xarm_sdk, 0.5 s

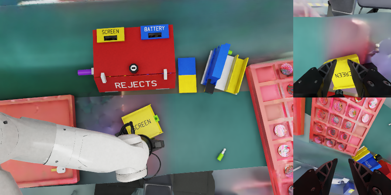R 444 -470 248, 15 9 -98, -50 87 0, 32. L 218 46 58, 3 -8 -100, -16 98 -8, 31. Camera 301 -1 868, 9 5 -99, 0 -100 -5
right.set_servo_cartesian([444.3, -470.1, 247.7, 179.9, 10.1, -150.2])
right.set_gripper_position(330)
left.set_servo_cartesian([217.6, 45.6, 58.3, -175.2, 0.9, -170.9])
left.set_gripper_position(323)

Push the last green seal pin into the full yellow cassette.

right.set_servo_cartesian([444.2, -470.3, 247.5, 179.8, 10.1, -150.2])
right.set_gripper_position(335)
left.set_servo_cartesian([202.6, -22.1, 59.9, -173.2, 2.8, -181.2])
left.set_gripper_position(318)
